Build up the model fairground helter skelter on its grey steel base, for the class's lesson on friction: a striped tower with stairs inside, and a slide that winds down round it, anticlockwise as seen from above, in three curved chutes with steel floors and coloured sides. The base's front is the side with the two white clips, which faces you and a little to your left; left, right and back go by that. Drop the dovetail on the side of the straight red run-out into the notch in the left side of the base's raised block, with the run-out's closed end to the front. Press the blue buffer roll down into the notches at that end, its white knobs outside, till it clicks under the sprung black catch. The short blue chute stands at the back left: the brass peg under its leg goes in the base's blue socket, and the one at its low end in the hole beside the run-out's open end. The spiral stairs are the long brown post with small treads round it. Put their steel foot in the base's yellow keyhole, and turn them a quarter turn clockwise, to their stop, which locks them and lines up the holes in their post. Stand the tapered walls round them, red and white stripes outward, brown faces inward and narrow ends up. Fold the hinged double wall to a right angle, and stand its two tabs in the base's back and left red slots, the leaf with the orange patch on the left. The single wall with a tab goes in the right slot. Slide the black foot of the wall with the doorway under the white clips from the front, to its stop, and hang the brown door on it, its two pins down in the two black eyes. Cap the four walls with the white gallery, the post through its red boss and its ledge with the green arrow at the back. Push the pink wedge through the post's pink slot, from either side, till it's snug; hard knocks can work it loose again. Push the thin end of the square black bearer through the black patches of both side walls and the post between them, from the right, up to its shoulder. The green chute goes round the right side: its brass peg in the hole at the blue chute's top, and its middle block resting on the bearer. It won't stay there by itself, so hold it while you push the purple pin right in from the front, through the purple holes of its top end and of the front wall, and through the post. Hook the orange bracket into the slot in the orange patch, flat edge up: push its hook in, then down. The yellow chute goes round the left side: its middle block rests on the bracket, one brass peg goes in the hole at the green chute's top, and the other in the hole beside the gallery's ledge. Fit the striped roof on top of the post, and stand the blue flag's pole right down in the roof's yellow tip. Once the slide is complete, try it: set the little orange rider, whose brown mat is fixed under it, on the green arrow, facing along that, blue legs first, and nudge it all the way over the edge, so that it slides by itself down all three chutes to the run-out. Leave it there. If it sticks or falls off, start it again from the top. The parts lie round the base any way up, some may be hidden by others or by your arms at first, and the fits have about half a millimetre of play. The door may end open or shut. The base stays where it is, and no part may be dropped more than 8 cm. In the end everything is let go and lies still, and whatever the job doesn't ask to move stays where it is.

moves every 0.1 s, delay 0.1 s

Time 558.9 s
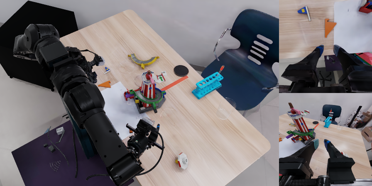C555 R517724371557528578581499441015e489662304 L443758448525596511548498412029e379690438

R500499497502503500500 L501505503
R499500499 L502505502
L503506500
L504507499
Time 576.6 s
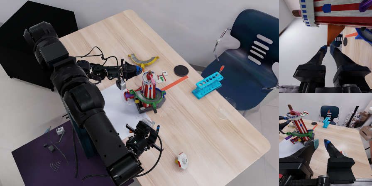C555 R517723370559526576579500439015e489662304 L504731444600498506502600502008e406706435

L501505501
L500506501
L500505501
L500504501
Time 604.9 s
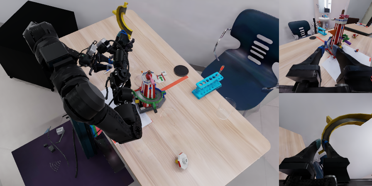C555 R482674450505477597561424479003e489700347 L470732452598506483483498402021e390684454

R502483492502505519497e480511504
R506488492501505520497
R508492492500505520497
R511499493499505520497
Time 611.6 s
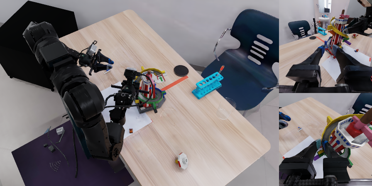C555 R494734430519551584598499478003e471706333 L470732452598506483483498402021e390684454

R498501500
R498501500
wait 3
R499501500
R499502500499499501498
R499503500
R499503499
R499502500
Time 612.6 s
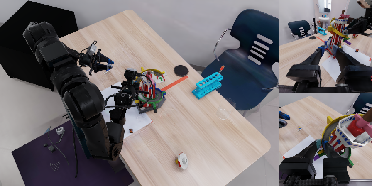C555 R494734430519551584598499478003e471706333 L470732452598506483483498402021e390684454

R499503499
R499502499
R499502499
R499502499
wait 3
R500501500500500500514
R500501500500500500510
R500501500500500500507
hold
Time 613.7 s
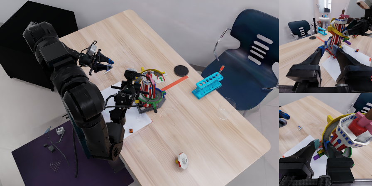C555 R494735430518552583598499479013e471706333 L470732452598506483483498402021e390684454

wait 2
R500497497
R499495495
R498491488
R497488483
R501488477499499499500
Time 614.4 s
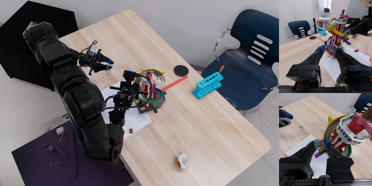C555 R492733427518552584598500480013e471704330 L470732452598506483483498402021e390684454

R505488476499498498500
R516493474497494495500
R524498474496490493500
R523499481496492494500
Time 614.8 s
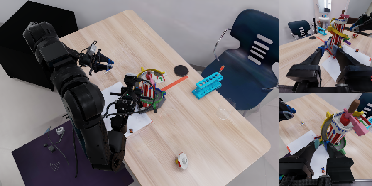C555 R494731418513554583599496487013e473700322 L470732452598506483483498402021e390684454

R524500481495492494500
R524503477494489493500
R524503481495493493500
R520503481495492494500
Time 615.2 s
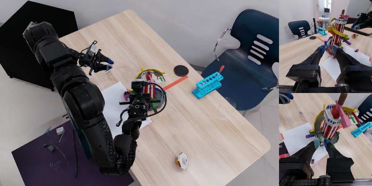C555 R503732409506560580599488501013e480693317 L470732452598506483483498402021e390684454

R518503477494488493500
R524507468491488491500
R522506469491488491500
R518507469491487491500
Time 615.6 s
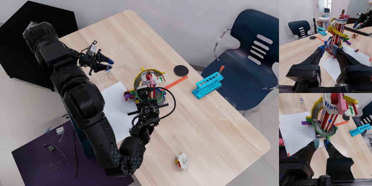C555 R508734399498567575596480520013e485686313 L470732452598506483483498402021e390684454

R517508468491487491500e515475492
R515510468490488491500e514474493
R514511467489487490500
R512510469490487490500
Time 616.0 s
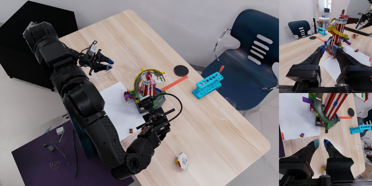C555 R514738387494576565587472540013e490678311 L470732452598506483483498402021e390684454

R513511468490488490500
R513511469490488491540
R513511469490489491540
R514511471490489490540e506487499
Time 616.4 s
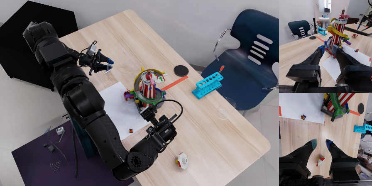C555 R518742376494584554576469557026e491674310 L470732452598506483483498402021e390684454

R515512471489489490540e507489501
R517511473489489490530
R518510475489489490514
R518510477488489491500
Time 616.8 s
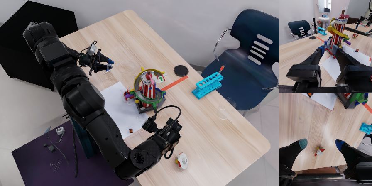C555 R524748363500593537559470575086e493671310 L470732452598506483483498402021e390684454

R519510479488489492500
R520510483488489492500
R520511485488489493500
R520510488488490494500
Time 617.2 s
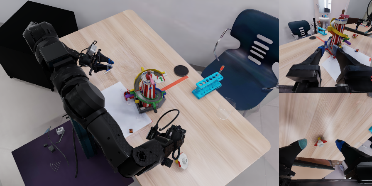C555 R532752354507598520542479588087e495672312 L470732452598506483483498402021e390684454

R519508491489491495500
R515505495492494496500
R513504497494495497500
R511504497494495498500
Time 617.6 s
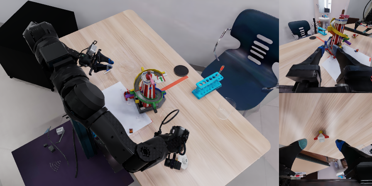C555 R538755350512599507531490595087e498674316 L470732452598506483483498402021e390684454

R509504498495496499500
R506502501497498499500
R505502501497498499500
R506502500497497499500
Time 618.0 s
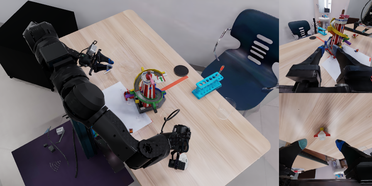C555 R542756348514599501526495596087e499676319 L470732452598506483483498402021e390684454

R506502500497497499500
R506501500497497499500
R506502501497497499500
R504501501
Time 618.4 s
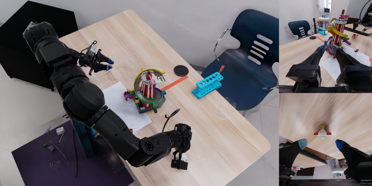C555 R543757347515599497523500597087e500676321 L470732452598506483483498402021e390684454

R501500502
hold
hold
R500500502
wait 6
R501508500
R502517499
